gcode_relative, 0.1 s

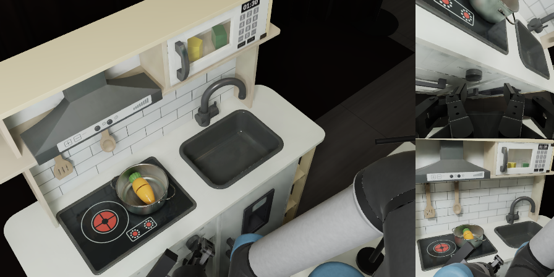R 258 137 11, 58 -55 -60, 1 -73 68, 54. Camera -91 380 914, 50 -40 -77, -62 -78 0

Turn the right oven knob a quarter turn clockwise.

G91 G1 X0.9 Y-0.8 Z-5.1 A-1.5 B-0.1 C0.1 S54.3
